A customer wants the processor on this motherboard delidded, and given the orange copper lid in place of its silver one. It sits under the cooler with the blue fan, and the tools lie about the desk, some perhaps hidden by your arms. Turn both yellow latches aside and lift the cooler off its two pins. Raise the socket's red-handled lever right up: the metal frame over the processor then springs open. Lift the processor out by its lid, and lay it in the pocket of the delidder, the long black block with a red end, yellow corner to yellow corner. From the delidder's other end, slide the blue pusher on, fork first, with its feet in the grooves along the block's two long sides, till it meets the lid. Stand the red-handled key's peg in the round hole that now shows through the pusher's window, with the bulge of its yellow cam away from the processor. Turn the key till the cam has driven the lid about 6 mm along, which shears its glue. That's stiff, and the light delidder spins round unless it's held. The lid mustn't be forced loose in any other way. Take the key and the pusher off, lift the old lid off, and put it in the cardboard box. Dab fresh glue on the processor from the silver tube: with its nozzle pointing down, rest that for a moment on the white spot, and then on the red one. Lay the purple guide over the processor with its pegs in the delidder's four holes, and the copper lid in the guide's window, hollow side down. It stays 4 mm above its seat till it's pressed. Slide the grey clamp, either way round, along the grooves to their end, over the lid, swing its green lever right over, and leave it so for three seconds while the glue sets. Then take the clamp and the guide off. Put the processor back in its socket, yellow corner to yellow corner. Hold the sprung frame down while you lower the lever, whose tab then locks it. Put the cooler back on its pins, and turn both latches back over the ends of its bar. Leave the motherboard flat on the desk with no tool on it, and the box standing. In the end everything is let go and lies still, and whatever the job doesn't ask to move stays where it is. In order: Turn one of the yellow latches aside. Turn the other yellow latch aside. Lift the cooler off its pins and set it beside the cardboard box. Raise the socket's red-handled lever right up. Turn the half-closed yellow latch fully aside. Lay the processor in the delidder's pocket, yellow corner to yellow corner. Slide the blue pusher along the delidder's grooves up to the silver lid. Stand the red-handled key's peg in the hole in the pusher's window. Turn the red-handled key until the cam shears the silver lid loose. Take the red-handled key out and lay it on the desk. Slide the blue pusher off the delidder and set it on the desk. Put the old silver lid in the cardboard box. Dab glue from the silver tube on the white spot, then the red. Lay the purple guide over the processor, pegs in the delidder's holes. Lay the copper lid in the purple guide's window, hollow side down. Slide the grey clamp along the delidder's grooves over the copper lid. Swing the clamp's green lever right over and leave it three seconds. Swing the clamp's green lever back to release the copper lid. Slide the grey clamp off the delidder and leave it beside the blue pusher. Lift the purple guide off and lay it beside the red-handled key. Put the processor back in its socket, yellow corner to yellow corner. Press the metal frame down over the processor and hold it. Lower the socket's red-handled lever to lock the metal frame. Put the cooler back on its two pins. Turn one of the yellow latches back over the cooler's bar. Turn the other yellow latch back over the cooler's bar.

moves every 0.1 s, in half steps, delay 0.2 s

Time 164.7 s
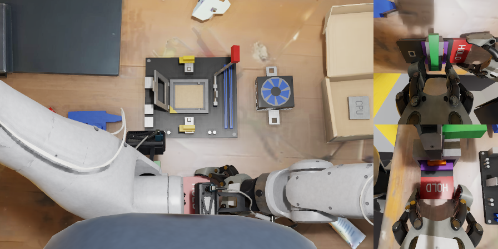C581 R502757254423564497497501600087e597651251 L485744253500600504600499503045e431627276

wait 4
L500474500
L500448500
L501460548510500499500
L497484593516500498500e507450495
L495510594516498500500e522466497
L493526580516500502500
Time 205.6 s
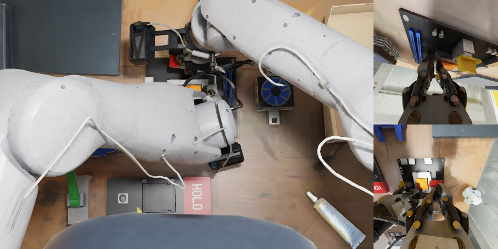C581 R493738320467595500500500600000e556635268 L507754303506592538405517475000e457632272

R469556494501498490500
R477554493499498490500 Le482514504
R487546496499500492500 Le480516505
R487538496499500494500
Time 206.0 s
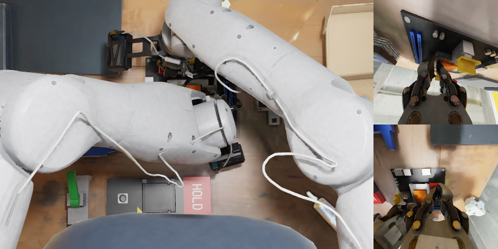C581 R486748320475597500500500600000e543645267 L507754303506592538405517475000e455633272

R495522497
R497510496
R502502498
R504502499
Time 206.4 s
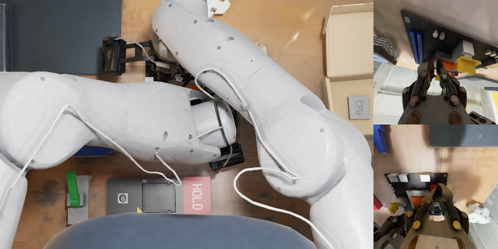C581 R484754320478598499500501600000e537651264 L507754303507592538405517475000e453635273

R504502499
R504502499
R504502499
R504502499
R504502499
R504502499
R504502499
R504502499
R504502499
R506484499 L500482498
R506468499 L499464494
R509442509 L486444484498494498500
R516426512 L472434472493486495500
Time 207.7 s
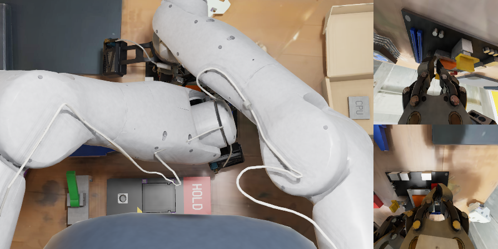C581 R485752319479598499500501600000e538649265 L507752303506592538405517475000e451633273

R556448528503500506500 L442446460486472488500
R592478540501500510500 L418460449482460484500
R621498530499502508540 L404468447478454485500
R623502515501502508540 L409466452477454483500
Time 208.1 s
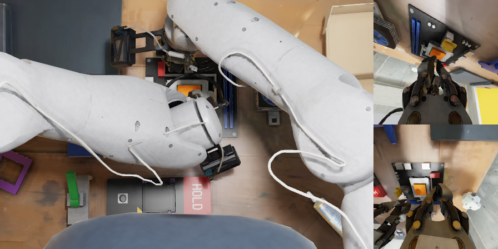C581 R492742322476597499498501600000e548640268 L498741296506595532411520458000e440624275

R622502493499502508540 L411474482477448481500
R623500481499502508540 L413482510475444479500
R617502468499500510540 L412488532473440478500
R611502456499502510532 L411492543471436478500
